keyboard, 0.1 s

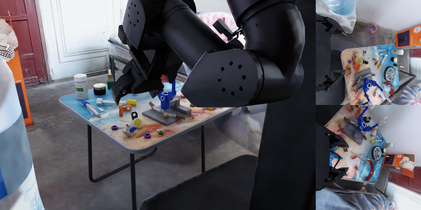R 197 324 1083, -68 68 30, 37 -4 93, 65. L -71 310 734, -29 84 46, 85 1 53, 105. Camera 461, 0 40 92, 100 0 0

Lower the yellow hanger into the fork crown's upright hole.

R> d2 f6 s7 q3 l2 x38
